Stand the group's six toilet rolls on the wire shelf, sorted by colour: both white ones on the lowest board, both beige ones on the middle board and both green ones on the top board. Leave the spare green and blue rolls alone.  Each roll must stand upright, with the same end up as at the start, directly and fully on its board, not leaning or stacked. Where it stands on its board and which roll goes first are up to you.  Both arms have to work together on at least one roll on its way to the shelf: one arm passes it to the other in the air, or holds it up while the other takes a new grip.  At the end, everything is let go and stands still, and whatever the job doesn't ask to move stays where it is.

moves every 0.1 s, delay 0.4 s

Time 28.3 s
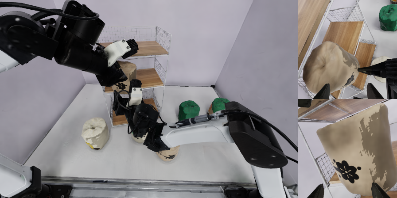C541 R473576349457483589582534546064 L477552343542562567550546427053

R493502508500500497500 L484504473503494499507
R492501510500501496500 L483508465504495500505
R493502508500501496500 L485506472503496501500
R493502513502504491500 L485507487502494502500
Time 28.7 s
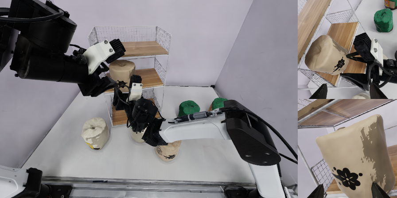C541 R473573354459482589582535545064 L472548331545555570552548429060

R492501516504506486500 L489513501500493505500
R490500520506509482500 L494519504498494507500
R492501522506511479500 L496521504497495508500
R495503516505509482500 L498520502497496508500
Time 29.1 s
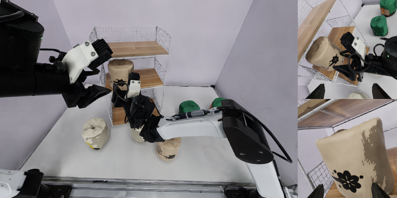C541 R471572357460482590583535544064 L469545320549549572553548431066

R497504513504509483500 L498520502497497508500
R498504512503508485500 L499518502498498507500
R498503509502507488500 L499513501499498505500
R499504509501505491500 L499506500
